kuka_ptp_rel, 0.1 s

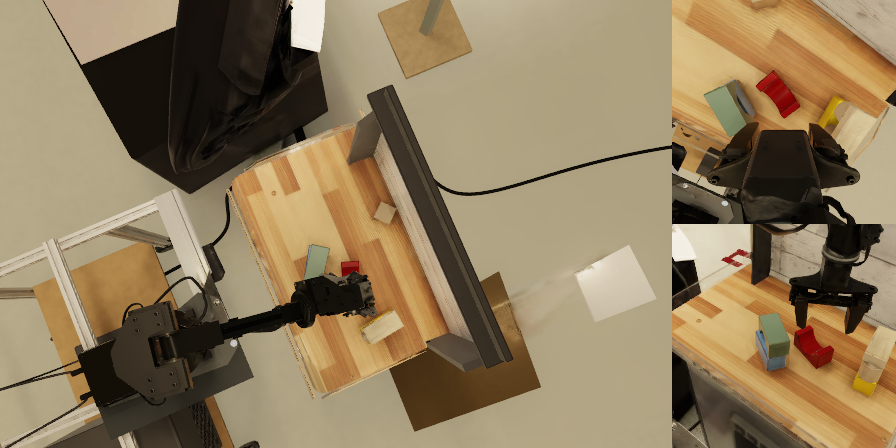R joints -7 5 29 3 57 -42, 276 -36 95, 0 1 -100, 53 -85 -1, 50. Camera 265 -16 1220, 3 8 -100, 92 -39 0

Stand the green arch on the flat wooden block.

PTP_REL {A1 1.57, A2 -0.59, A3 0.88, A4 -0.01, A5 -0.20, A6 -1.14}
GRIP(51.4)
